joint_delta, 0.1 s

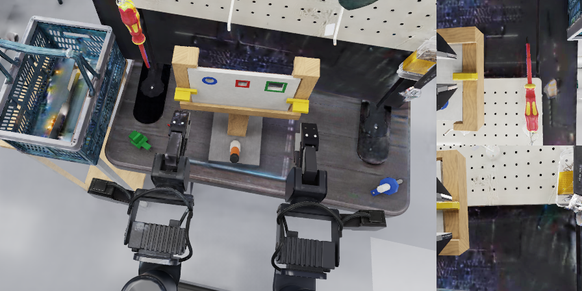R joints 0 -14 45 -102 -98 -40 -4, 494 -61 244, 99 10 -5, -5 1 -100, 37. L joints 15 11 -27 -112 89 -33 6, 469 163 253, 100 7 -5, 5 -1 100, 29. Camera 231 46 857, 32 7 -94, 21 -98 0

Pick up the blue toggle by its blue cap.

R507444493460467502448517 L523537479444471510579501
